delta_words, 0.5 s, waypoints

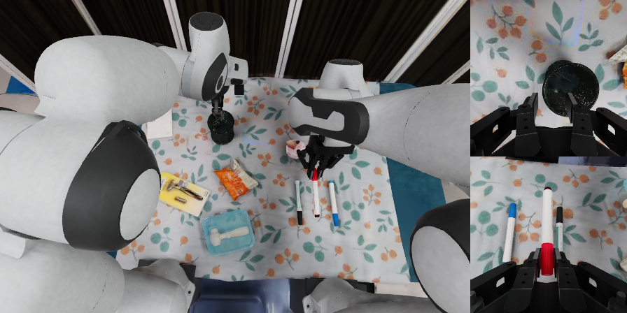R 223 769 234, -3 86 -51, -100 -4 -2, 15. L -62 748 447, 1 100 -3, -2 -2 -100, 36. Camera 890, -1 94 35, 100 2 0

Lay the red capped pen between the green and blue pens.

R right 22 down 58 near 9 tipnear 5 cw 1 tipright 2 close 15 L right 4 down 3 away 11 tipaway 1 tipleft 1
